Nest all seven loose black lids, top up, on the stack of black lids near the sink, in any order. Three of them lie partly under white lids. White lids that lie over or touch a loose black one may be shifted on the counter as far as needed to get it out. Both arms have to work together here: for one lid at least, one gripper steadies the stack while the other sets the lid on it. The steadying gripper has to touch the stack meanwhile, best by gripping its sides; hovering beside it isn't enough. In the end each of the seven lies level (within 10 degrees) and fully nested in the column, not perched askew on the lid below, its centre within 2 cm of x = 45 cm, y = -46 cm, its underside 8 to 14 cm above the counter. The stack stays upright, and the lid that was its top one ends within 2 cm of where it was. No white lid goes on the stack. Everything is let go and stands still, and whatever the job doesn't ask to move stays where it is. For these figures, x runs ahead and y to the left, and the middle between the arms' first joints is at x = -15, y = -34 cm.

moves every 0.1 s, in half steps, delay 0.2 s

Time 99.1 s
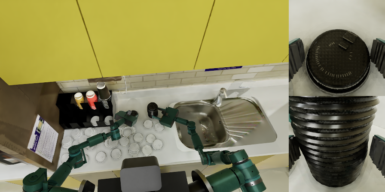C555 R513813423416526548550500587077e585776319 L467819425535564568589500454073e388757328

L498438502
L500434500
L498432502
L500460502
L500490502
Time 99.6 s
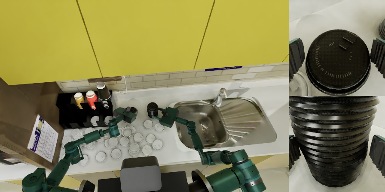C555 R513813423416526548550500587077e585776319 L467805425535564568589500454073e383753332

hold
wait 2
L509490507e510496503
L538462521504504500500e539492508
L573428533506506499500e575484511
L600414531506508497500e602476509
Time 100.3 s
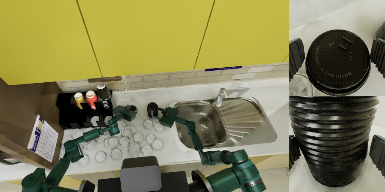C555 R513813423416526548550500587077e585776319 L468800427535565568589501454073e386751334

L617416518502512496500e616468502
L625428497498516498500e617462494
L616448478496516500500e605462489
L601466465494516499500e586468485
L567482472496512500500e553480489
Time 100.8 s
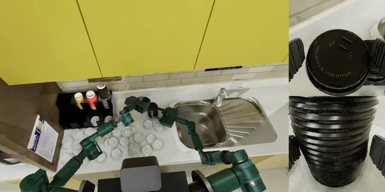C555 R513813423416526548550500587077e585776319 L496779431543562565583501444073e410744334

L527494486e521492494
L506498497
hold
hold
hold
